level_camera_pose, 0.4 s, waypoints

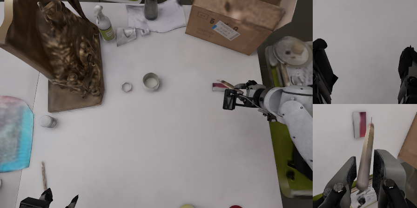R 322 700 231, -23 86 45, 3 -46 89, 19. L -314 698 -143, 14 64 76, 98 0 -18, 80. Camera 940, 0 97 25, 100 0 0
R581675308477586545503454589019 L421674214514564576598500482080

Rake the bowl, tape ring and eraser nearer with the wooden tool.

R583682306476586545503455589000
